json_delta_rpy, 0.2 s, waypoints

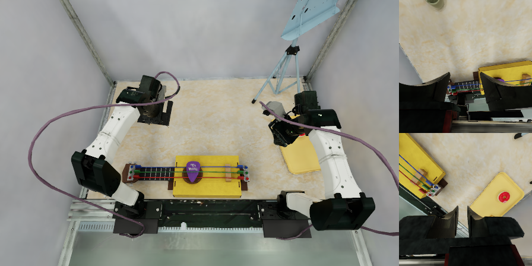R 230 -266 217, 34 35 -87, 71 -70 0, 21. L 320 213 208, 41 -7 -91, -17 -98 0, 79. Camera -162 0 960, 50 4 -87, 1 -100 -4

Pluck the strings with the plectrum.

{"done": true}
